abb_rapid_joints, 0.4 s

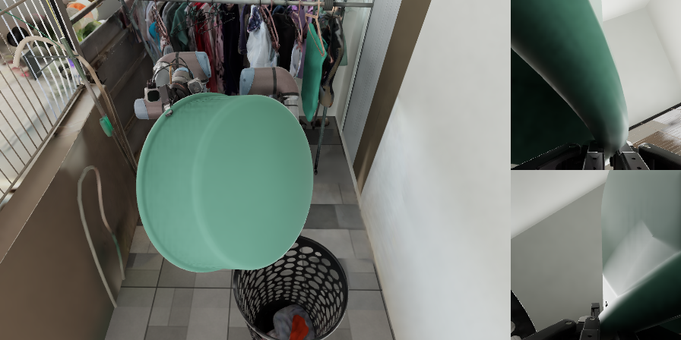R joints 96 -95 -130 -118 -80 -54, -609 -161 695, -95 8 29, 27 61 75, 8. L joints -85 -106 102 -185 -91 113, -507 106 1141, -99 -5 16, 12 40 91, 6. Camera -1287 -153 1696, 71 1 -71, 1 -100 0
T_ROB_R: MoveAbsJ [96.4,-94.6,-130.0,-118.1,-79.8,-53.8], vmax, fine, tool0;
T_ROB_R: g_MoveTo 7.6;
T_ROB_L: MoveAbsJ [-85.4,-106.2,102.1,-185.2,-91.0,113.3], vmax, fine, tool0;
T_ROB_L: g_MoveTo 6.4;

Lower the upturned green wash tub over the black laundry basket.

T_ROB_R: MoveAbsJ [99.9,-95.8,-129.1,-115.0,-78.4,-51.5], vmax, fine, tool0;
T_ROB_R: g_MoveTo 0.2;
T_ROB_L: MoveAbsJ [-87.1,-104.9,104.3,-191.2,-87.0,116.9], vmax, fine, tool0;
T_ROB_L: g_MoveTo 0.0;
